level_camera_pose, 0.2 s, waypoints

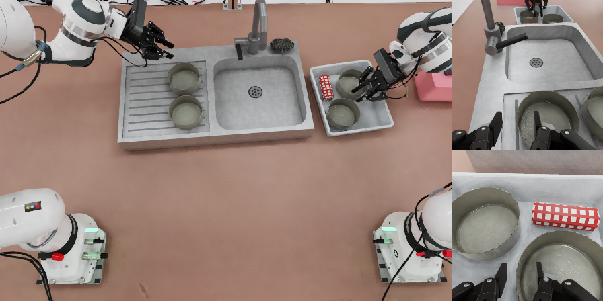R 488 1002 613, -60 79 -14, -24 -1 97, 40. L -198 846 695, 77 64 -1, -1 0 -100, 43. Camera 1037, -1 93 36, 100 1 0
R622751403440579486476499597040 L450711424577564499499500400043

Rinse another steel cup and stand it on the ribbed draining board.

R622751403440579486476499597000
